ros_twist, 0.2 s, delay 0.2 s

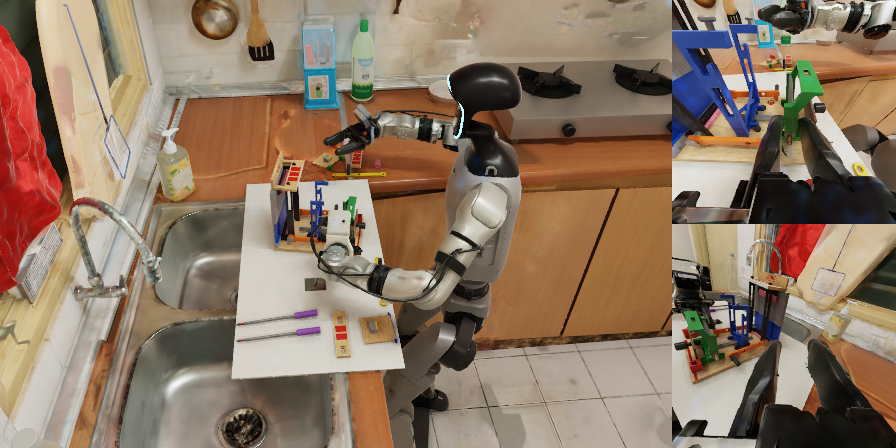R 347 -189 140, 69 72 -5, 72 -67 18, 28. L 292 44 66, 5 -96 -28, -100 -5 1, 15. Camera 143 1033 919, 12 -76 -64, -99 -16 0

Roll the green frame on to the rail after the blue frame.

right_twist: {linear: {x: 0.000, y: 0.000, z: 0.000}, angular: {x: 0.00, y: 0.00, z: 0.00}}
right_gripper: {position: 0.028}
left_twist: {linear: {x: 0.011, y: 0.000, z: 0.000}, angular: {x: 0.00, y: -0.01, z: 0.04}}
left_gripper: {position: 0.000}
